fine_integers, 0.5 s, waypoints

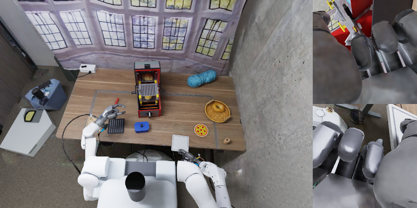R 240 -235 3, 46 88 -8, 11 3 99, 37, tips -46 -142 236, -45 -190 238, -15 -137 142, 7 -135 145, 23 -142 130. L 459 183 213, 16 -97 -15, 90 21 -38, 45, tips -40 137 232, -39 192 233, -12 139 145, 10 140 147, 28 145 133. Camera -161 -49 1350, 52 0 -86, 4 -100 2
24042,-23536,347,5902,20394,19269,3655,-4589,-14210,23631,-4472,-18953,23768,-1455,-13669,14232,738,-13540,14499,2306,-14157,12972,45947,18291,21321,9277,16753,-12871,4528,-4048,13670,23238,-3916,19218,23320,-1226,13916,14471,1023,14033,14669,2834,14484,13332

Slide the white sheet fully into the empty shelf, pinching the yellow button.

25396,-23669,260,5954,20416,19281,3296,-4590,-14209,23632,-4473,-18957,23768,-1455,-13669,14232,738,-13540,14496,2306,-14157,12972,46044,18330,21276,9258,16757,-12877,4828,-4012,13761,23223,-3911,19201,23317,-1227,13917,14467,1023,14033,14668,2834,14484,13331
